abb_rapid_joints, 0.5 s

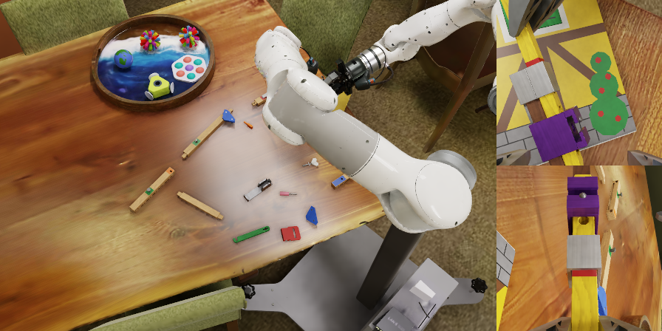R joints 2 -38 -57 -78 -22 -37 -44, 459 -112 102, 30 91 -31, 29 22 93, 12. L joints -25 -73 45 -79 -82 25 -51, 428 -24 149, -14 -40 -90, -99 -3 17, 46. Camera -33 693 1204, 36 -36 -86, -71 -70 0
T_ROB_R: MoveAbsJ [2.0,-38.2,-57.4,-78.4,-22.0,-37.1,-44.3], vmax, fine, tool0;
T_ROB_R: g_MoveTo 11.8;
T_ROB_L: MoveAbsJ [-24.8,-73.3,45.1,-78.7,-81.7,24.5,-50.5], vmax, fine, tool0;
T_ROB_L: g_MoveTo 45.7;

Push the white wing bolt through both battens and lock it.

T_ROB_R: g_MoveTo 0.0;
T_ROB_L: MoveAbsJ [-28.1,-73.8,46.6,-84.2,-68.0,10.5,-51.4], vmax, fine, tool0;
T_ROB_L: g_MoveTo 46.1;
